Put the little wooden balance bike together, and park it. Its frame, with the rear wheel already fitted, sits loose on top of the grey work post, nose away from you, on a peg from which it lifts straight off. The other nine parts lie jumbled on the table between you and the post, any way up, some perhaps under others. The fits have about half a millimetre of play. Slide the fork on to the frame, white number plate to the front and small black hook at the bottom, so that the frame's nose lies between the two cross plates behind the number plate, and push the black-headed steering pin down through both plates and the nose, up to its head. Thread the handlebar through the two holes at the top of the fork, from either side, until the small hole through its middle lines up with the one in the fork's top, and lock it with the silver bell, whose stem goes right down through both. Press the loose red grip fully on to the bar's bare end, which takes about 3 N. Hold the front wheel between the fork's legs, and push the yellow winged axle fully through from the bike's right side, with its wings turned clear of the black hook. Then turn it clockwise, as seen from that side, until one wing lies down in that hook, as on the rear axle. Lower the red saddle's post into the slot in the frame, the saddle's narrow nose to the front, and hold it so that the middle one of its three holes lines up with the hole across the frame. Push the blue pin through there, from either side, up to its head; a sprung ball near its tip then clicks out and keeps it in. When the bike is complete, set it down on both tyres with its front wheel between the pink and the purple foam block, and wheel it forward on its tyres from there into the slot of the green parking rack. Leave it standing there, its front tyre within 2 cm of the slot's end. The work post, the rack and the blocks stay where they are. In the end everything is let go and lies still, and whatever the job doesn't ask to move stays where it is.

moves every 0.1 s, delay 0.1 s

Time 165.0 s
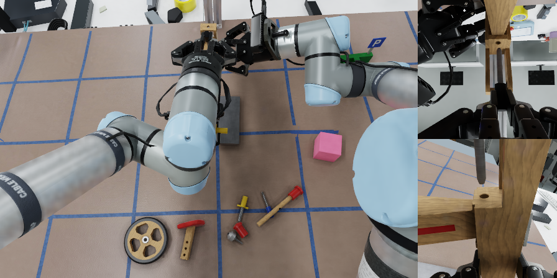C566 R492652381410540520505464593039 L491617365505531595400500505014

L501509504
L501508504
L501508503
L501507503
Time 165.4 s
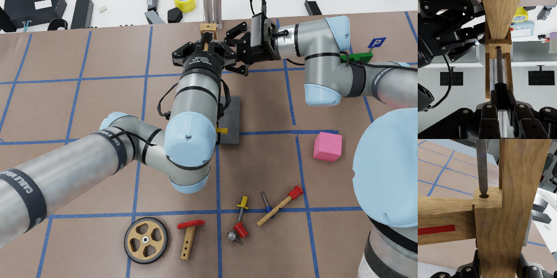C566 R492652381410540520505464593039 L491619366505531595400500505014

L501507503
L501507503
L500509504
L500511505
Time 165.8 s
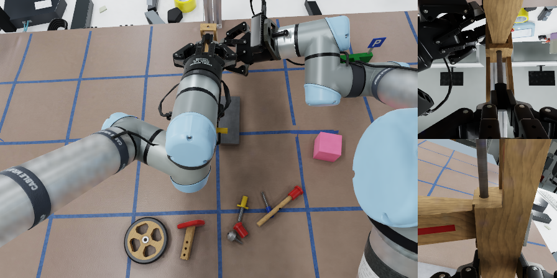C566 R492652381410540520505464593039 L492621366505531595400500505014

L500513505
L501513505500500499490
L501511504
L501510504
